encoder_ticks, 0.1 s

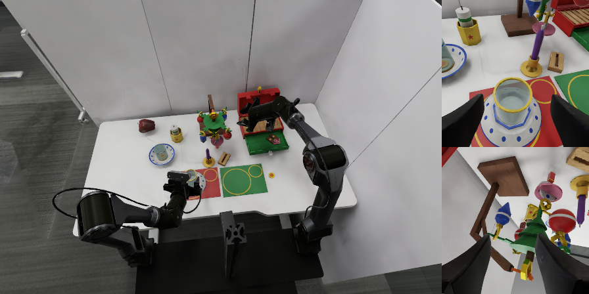R joints 13 107 -85 43 45 92, 450 -107 222, 42 58 -70, -91 30 -29, 48. L joints -71 85 -15 -69 -48 27, 238 124 121, 83 -22 -51, -23 -97 4, 71. Camera -181 10 975, 55 -2 -84, -7 -100 -1
2196,3263,1076,2536,2560,3093,48,1237,3014,1875,1258,1497,2352,71

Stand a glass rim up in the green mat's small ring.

2197,3150,1179,2424,2537,2926,49,1176,3129,1883,1243,1414,2251,72
